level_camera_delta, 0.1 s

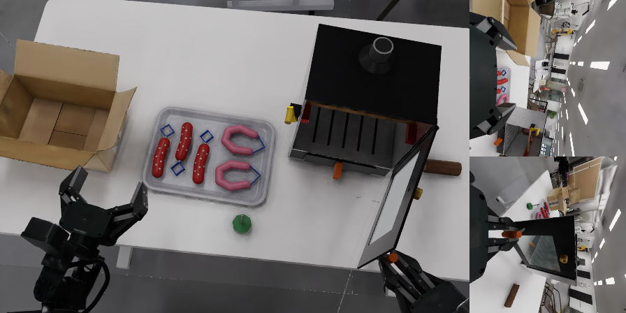R 262 765 114, -48 36 80, 86 0 52, 16. L -199 713 261, 30 3 95, 95 -15 -29, 107. Camera 894, 0 93 37, 100 0 0

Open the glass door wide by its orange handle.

R534501495499491499484
